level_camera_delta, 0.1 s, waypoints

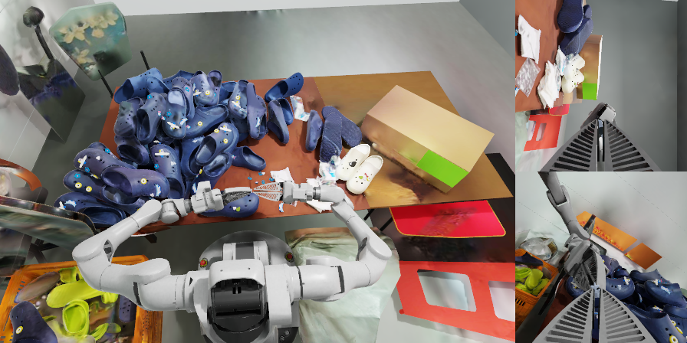R -9 1042 585, -100 0 5, 4 -56 83, 7. L -50 1041 584, 96 2 29, 0 -100 9, 5. Camera 1298, 0 84 55, 100 1 0

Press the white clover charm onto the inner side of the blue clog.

R494502499500500499499 L500500500500500500495
